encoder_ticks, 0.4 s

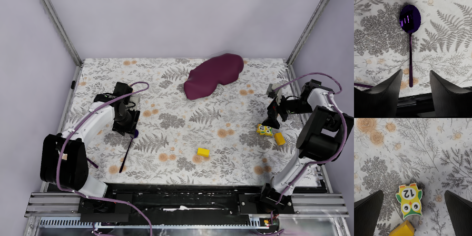R joints -25 107 77 -60 -48 -88, 350 -352 103, 31 68 -66, 90 -44 -3, 85. L joints -15 87 62 -51 1 -2, 265 234 102, 23 -8 -97, -23 -97 3, 39. Camera -175 25 969, 51 1 -86, 0 -100 -1
1763,3266,2923,1360,1500,1042,85,1875,3036,2749,1463,2064,2022,39

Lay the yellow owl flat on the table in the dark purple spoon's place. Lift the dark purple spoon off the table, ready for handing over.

1748,3335,2943,1277,1497,859,85,1872,3061,2683,1503,2049,2022,36
